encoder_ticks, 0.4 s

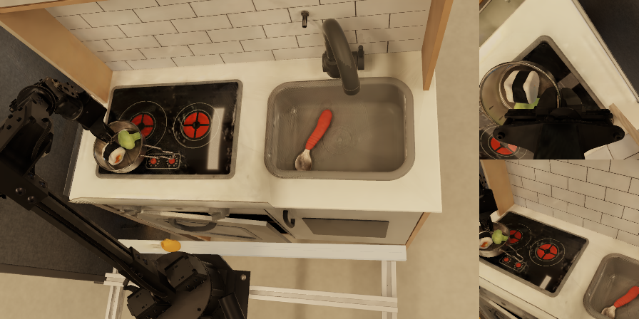R joints 39 27 12 2 49 76, 268 219 114, -1 -1 -100, 63 77 -1, 5. Camera -3 -250 767, 30 28 -91, 8 -96 -27
2497,2359,2185,2076,2610,2916,5

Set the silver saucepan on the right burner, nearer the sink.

2500,2339,2192,2073,2615,2927,0
